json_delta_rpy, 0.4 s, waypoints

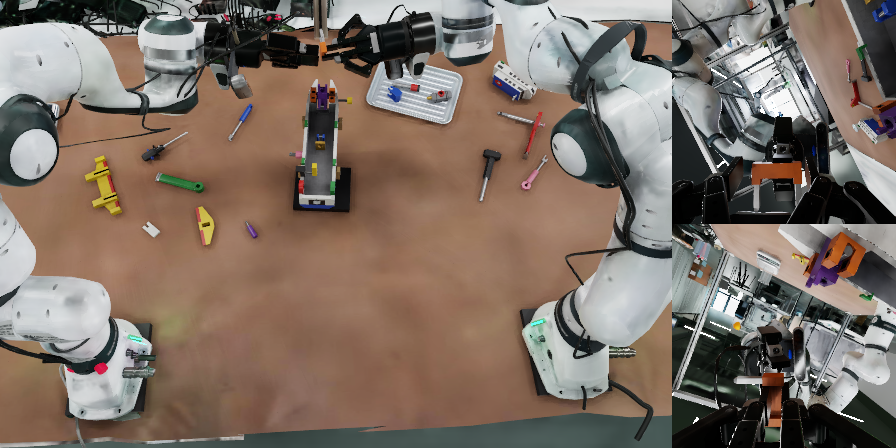R 520 3 398, -15 99 -6, -89 -16 -42, 14. L 510 27 402, -11 -99 -8, 44 2 -90, 65. Camera -271 20 1221, 43 -2 -90, -4 -100 0

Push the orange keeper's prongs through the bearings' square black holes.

{"right": {"rotation": {"roll": -0.1, "pitch": 0.0, "yaw": -0.1}, "grip": 0.00}, "left": {"position": {"x": 9.9, "y": -9.1, "z": 2.1}, "rotation": {"roll": -1.8, "pitch": 0.9, "yaw": 0.9}}}
